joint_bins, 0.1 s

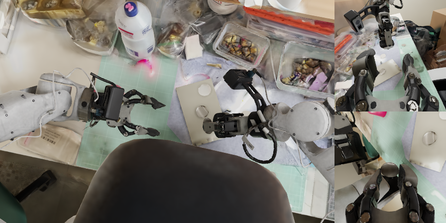R joints -40 -36 24 -103 18 4 55, 327 -64 138, -8 77 -64, 35 -58 -74, 34. L joints 46 -39 -12 -87 74 -30 50, 311 57 183, 0 -100 1, -98 0 -17, 50. Camera 150 4 1100, 19 4 -98, 20 -98 0

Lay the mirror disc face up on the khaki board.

134 124 123 128 116 138 134 41 128 128 128 129 129 128 130 105
